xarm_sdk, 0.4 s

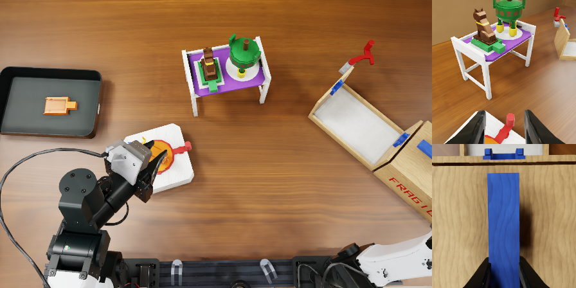R 223 -481 132, 29 29 -91, 70 -71 -1, 20. L 239 140 200, 76 -58 -30, -61 -80 -1, 31. Camera 29 22 903, 30 0 -95, -1 -100 0
right.set_servo_cartesian([223.2, -481.5, 131.8, -179.6, -23.9, 44.3])
right.set_gripper_position(177)
left.set_servo_cartesian([239.4, 140.4, 200.2, -179.0, -72.5, -38.3])
left.set_gripper_position(276)

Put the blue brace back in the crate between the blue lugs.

right.set_servo_cartesian([223.8, -480.2, 145.4, -179.4, -24.0, 44.3])
right.set_gripper_position(68)
left.set_servo_cartesian([239.3, 140.2, 200.2, -179.0, -72.5, -38.3])
left.set_gripper_position(266)
